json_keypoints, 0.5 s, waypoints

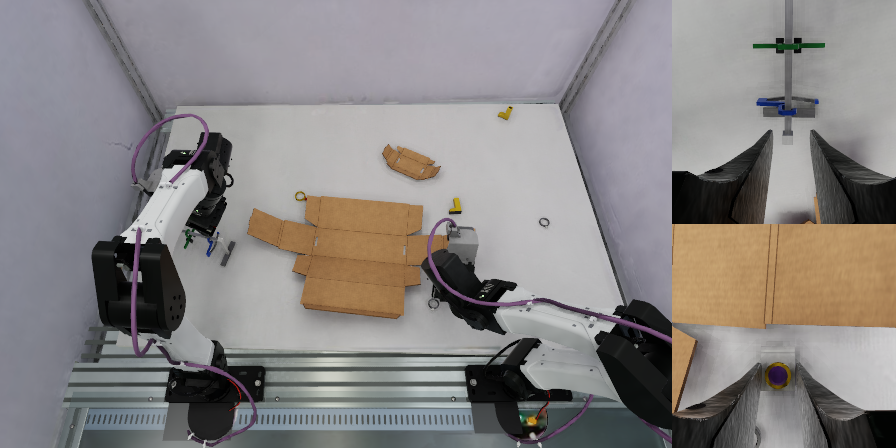R 221 -186 19, 73 -2 -68, -5 -100 -1, 25. L 307 338 117, 12 49 -86, 97 -25 -1, 28. Camera -167 21 946, 50 4 -87, 0 -100 -4
{"right": {"points": [132.9, -182.9, 100.3, 222.1, -163.3, 19.2, 220.0, -208.4, 18.5]}, "left": {"points": [292.5, 278.9, 221.0, 329.7, 331.8, 117.2, 283.7, 343.7, 117.6]}}

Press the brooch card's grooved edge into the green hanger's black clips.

{"right": {"points": [130.5, -184.2, 98.8, 217.6, -177.9, 15.9, 216.8, -197.9, 16.0]}, "left": {"points": [292.4, 278.9, 221.0, 330.0, 331.5, 117.1, 283.2, 343.6, 117.5]}}
